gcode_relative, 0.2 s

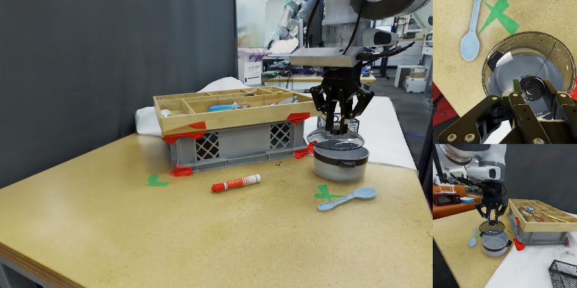R 485 -43 122, -1 -3 -100, 97 -26 0, 31. Camera 311 581 312, 61 -71 -35, -77 -64 -4

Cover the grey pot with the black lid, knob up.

G91 G1 X-6.9 Y-25.7 Z-5.3 A0.3 B0.1 C-0.3 S0.2
